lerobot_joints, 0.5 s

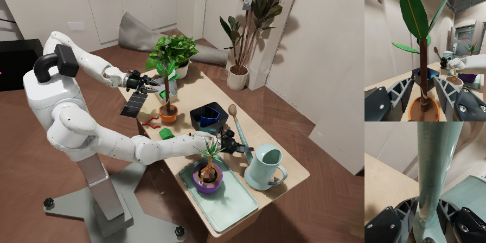R joints -45 -78 62 -28 -4 12 -30, 704 -364 98, 86 -47 -20, -22 -69 69, 30. L joints 54 -11 -15 -118 -60 -24 3, 435 132 228, 74 -66 -9, -67 -75 0, 38. Camera 83 -829 1082, 31 59 -74, 89 -46 0
{"right_j1.pos": -44.9, "right_j2.pos": -78.0, "right_j3.pos": 61.9, "right_j4.pos": -28.4, "right_j5.pos": -3.9, "right_j6.pos": 11.6, "right_j7.pos": -30.4, "right_grip.pos": 36, "left_j1.pos": 53.9, "left_j2.pos": -11.1, "left_j3.pos": -15.0, "left_j4.pos": -117.7, "left_j5.pos": -60.3, "left_j6.pos": -24.2, "left_j7.pos": 3.1, "left_grip.pos": 47}

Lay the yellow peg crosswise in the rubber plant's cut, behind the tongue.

{"right_j1.pos": -54.2, "right_j2.pos": -74.5, "right_j3.pos": 62.7, "right_j4.pos": -46.7, "right_j5.pos": -3.0, "right_j6.pos": 20.3, "right_j7.pos": -31.5, "right_grip.pos": 57, "left_j1.pos": 51.3, "left_j2.pos": -17.3, "left_j3.pos": -16.1, "left_j4.pos": -113.0, "left_j5.pos": -61.1, "left_j6.pos": -20.2, "left_j7.pos": 1.0, "left_grip.pos": 41}
